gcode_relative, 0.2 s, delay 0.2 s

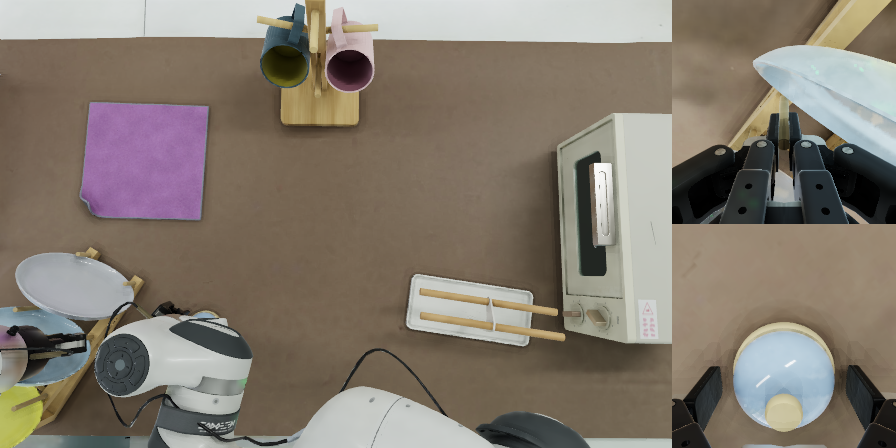R 336 230 10, 0 0 -100, -65 -76 0, 86. L 332 420 111, 0 0 -100, -10 99 0, 9. Camera 436 -18 875, 12 -1 -99, 0 -100 1

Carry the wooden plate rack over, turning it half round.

T1 G91 G1 X0.2 Y0.6 Z18.1 A0.0 B0.0 C0.0 S87.6
T2 G91 G1 X2.9 Y-0.6 Z12.2 A0.1 B0.1 C2.2 S0.2
